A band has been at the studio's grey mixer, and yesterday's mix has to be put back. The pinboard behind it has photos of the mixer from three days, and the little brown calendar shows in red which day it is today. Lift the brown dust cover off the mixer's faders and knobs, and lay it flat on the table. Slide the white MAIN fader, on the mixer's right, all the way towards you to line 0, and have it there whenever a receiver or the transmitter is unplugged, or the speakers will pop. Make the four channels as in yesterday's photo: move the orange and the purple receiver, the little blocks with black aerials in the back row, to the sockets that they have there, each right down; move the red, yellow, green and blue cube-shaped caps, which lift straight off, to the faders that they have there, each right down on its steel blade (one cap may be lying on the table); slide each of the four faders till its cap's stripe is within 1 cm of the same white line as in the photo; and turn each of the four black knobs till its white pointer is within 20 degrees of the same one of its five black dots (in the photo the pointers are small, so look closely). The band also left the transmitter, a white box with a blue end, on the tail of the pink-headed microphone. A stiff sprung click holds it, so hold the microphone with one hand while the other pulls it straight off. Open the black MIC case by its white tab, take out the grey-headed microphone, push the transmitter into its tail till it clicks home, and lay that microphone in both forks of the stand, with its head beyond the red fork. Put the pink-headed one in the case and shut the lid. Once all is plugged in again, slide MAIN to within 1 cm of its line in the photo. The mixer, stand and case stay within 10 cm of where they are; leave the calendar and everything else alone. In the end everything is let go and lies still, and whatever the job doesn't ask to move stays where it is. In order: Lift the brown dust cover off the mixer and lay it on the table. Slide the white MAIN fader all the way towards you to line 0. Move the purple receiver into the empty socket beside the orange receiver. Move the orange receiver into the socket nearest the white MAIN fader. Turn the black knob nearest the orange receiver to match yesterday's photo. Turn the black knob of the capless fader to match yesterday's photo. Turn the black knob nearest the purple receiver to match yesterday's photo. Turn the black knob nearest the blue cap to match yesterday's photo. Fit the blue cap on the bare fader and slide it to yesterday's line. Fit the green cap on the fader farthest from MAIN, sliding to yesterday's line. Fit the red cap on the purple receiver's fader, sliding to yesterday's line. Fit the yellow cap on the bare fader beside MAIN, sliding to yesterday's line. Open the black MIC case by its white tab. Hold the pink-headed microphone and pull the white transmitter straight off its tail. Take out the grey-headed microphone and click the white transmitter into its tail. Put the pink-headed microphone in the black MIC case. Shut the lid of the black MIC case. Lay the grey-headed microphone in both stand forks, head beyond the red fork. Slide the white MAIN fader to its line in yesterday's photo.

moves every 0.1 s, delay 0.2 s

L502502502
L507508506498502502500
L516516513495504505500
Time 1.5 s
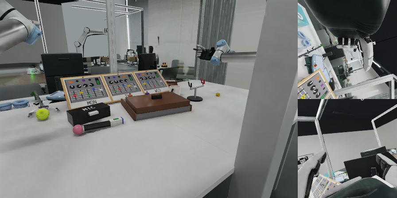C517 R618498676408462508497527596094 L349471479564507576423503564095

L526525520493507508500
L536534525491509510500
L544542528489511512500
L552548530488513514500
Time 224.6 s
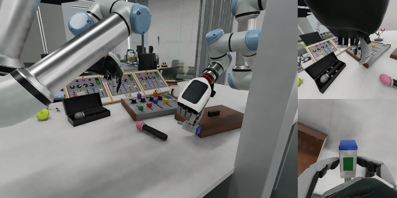C517 R548579406487598512435500424031 L460551440499600500498500600046

L486516511498491500500
L471530521497483499500
L456542530496475499500
L442546535498469499500
L433546537499467500500
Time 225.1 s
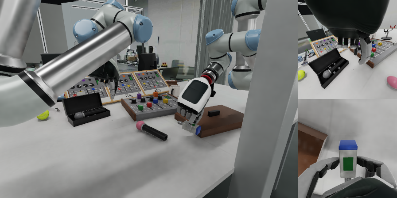C517 R548579406487598512435500424031 L448563448501600496474504597046

L429540534502468501500
L432533529503472502500
L443523522504478502500
L462513514503486501500
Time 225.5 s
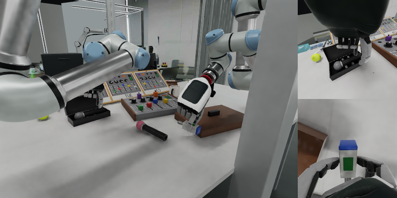C517 R548579406487598512435500424031 L423578459501600498440502580046

L483505506502493500500
L496500502
hold
hold
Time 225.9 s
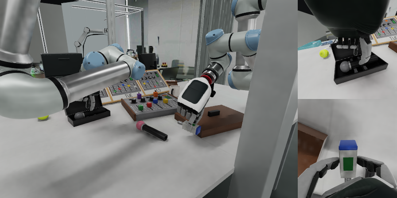C517 R548579406487598512435500424031 L416580462500600500432500574046

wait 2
L500505500
L499511500
L499515500
L499516499
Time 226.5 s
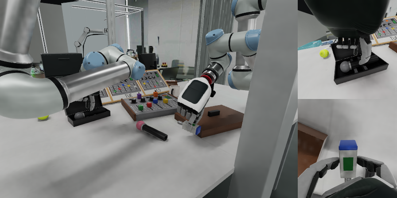C517 R548579406487598512435500424031 L415581462500600500432500574046

L499515499
L499514499
L500511499
L500510499
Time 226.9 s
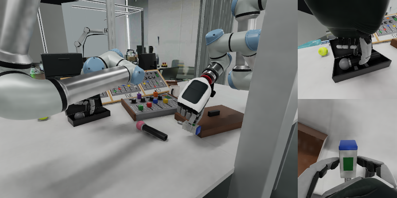C517 R548579406487598512435500424031 L415587462500600500432500574046

L501506500
L501503499
L501501500500500500460
L501501499500500500460
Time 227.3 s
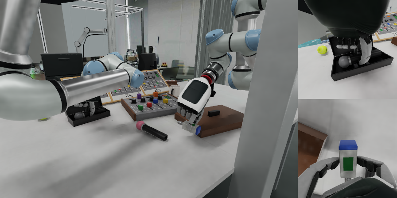C517 R548579406487598512435500424031 L414589462500600500432500574046

L501501500500500500476
L501500500500500500476
L501500500500500500476
L501495500
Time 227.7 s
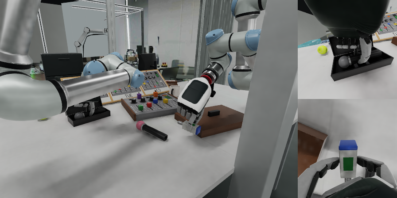C517 R548579406487598512435500424031 L414589462500600500432500573029

L501489500
L501485500
L499483501
L499483501
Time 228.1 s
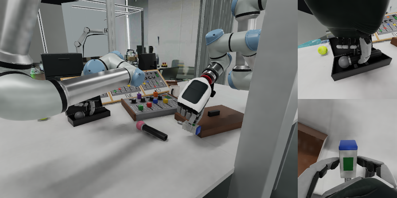C517 R548579406487598512435500424031 L415586462500600500432500574029

L498483501
L498483501
L499483501
L499489501
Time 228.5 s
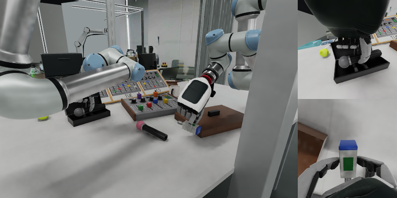C517 R548579406487598512435500424031 L415581462500600500432500574029

L499495501
L498499501
L498499501
L498499501
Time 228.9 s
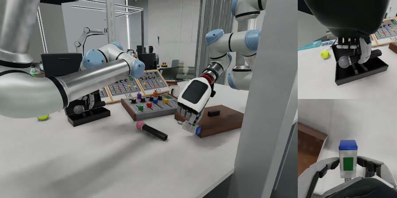C517 R548579406487598512435500424031 L415578462500600500432500574029

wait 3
L508498499498503500490
L529494497496509498490
L557486494492519497490
L580479489491527496490
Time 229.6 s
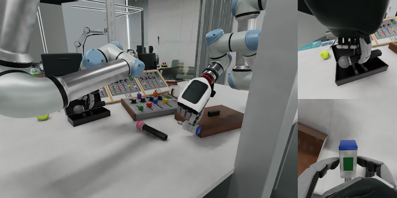C517 R548579406487598511435500424031 L418577462500600498435502576030

L590471483490533497490
L589467478492536498490
L579466476495535499490
L562471478498529499490
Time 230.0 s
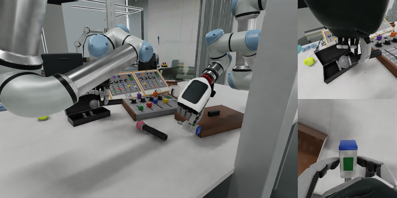C517 R548579406487598511435500424031 L452566456501599485475515596030

L538480484499519499490
L517491493500509500490
L505498498
hold
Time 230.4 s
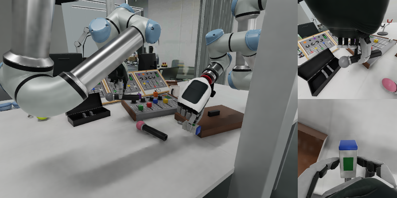C517 R548579406487598511435500424031 L465559451498599484497516599030

hold
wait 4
L506504498500503500490
L522513494500511500490
L545524488501522500490
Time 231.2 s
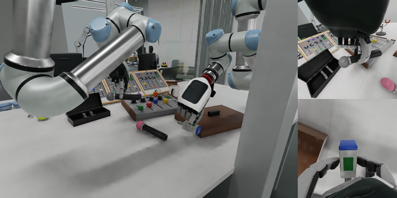C517 R548579406487598511435500424031 L466560451497599484497516599030

L564531482503531499490
L575532477506536499490
L578528473508537498490
L574522473510535498490
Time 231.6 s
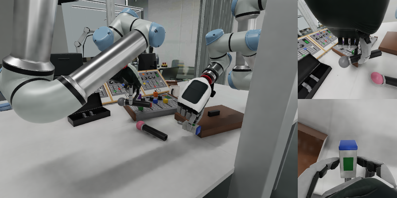C517 R548579406487598511435500424031 L486570445494599490532512594030

L561514477509528498490
L540507484507518498490
L518502493503508499490
L504501498
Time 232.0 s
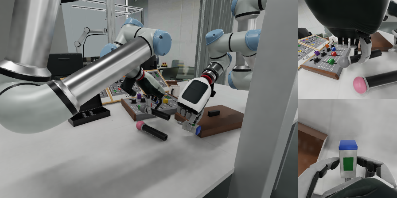C517 R548579406487598511435500424031 L510576437495600504565500576030

hold
hold
hold
L501501499
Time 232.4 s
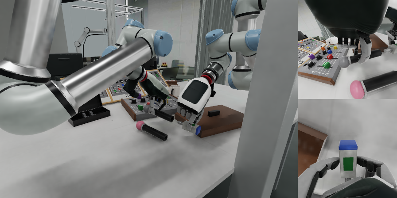C517 R548579406487598511435500424031 L511576436495600504566500575030

L502501498
L503501497
L503500497
L503500497
L503500498
L502500498
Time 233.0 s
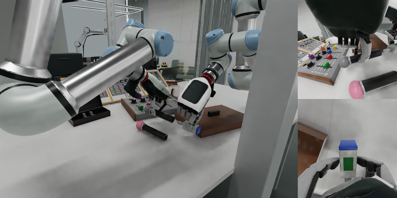C517 R548579406487598511435500424031 L512576436495600504566500575030

L502499498
L503499498
L503500498
L503500498
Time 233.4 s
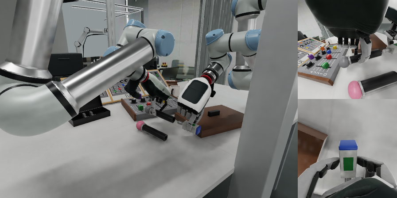C517 R548579406487598511435500424031 L513576435495600504566500576030

L503500498
L503499498
L502500498
L502500498
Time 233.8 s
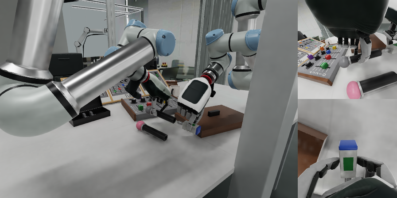C517 R548579406487598511435500424031 L513576435495600504566500575030

L503500498
L502499498
hold
hold
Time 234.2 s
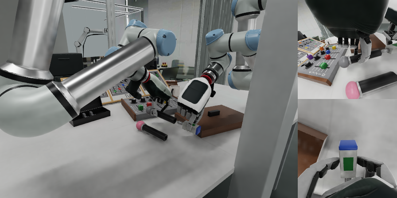C517 R548579406487598511435500424031 L514576434495600504566500575030

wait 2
R498500502
R496500503
R495500504
R494499503
R495499502
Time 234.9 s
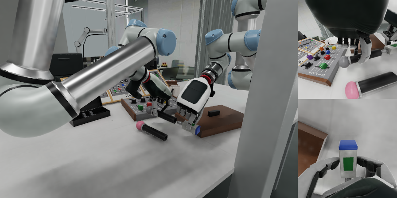C517 R547579407487598512435500424031 L514576434495600504566500575030

R495499502
R496499502
R496499503
R497499502
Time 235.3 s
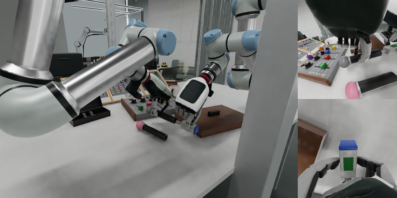C517 R545579408487598512435500424031 L514576434495600504566500575030

R497499502
R497499502
R496499502
R497500502
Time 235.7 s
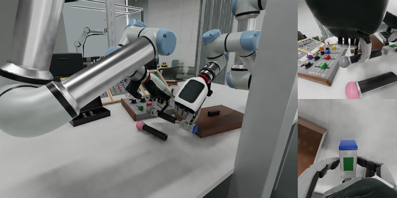C517 R545579409487598512435500424031 L514576434495600504566500575030

R497499502
R498500502
R498500502
R497500502
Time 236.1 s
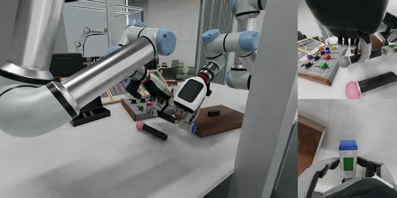C517 R544579409487598511435500424031 L514576434495600504566500575030

R497499502
R497499502
R497499502
R497500502
